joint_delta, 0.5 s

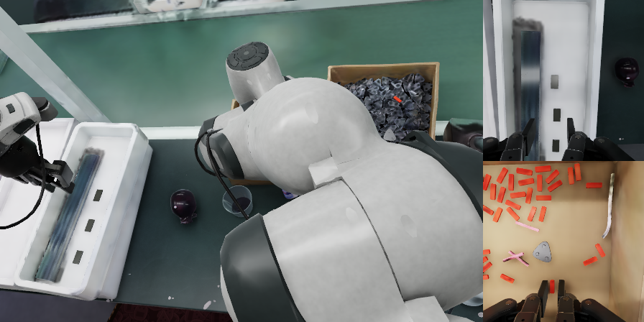R joints 23 41 4 -100 -3 141 26, 595 -19 22, 0 0 -100, 2 -100 0, 16. L joints 37 -14 -28 -144 -8 131 18, 436 376 219, 0 0 -100, -5 -100 0, 40. Camera 153 -195 866, 45 28 -85, 13 -96 -25

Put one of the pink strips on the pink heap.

R516494487522513476647499 L500500500500500500500499
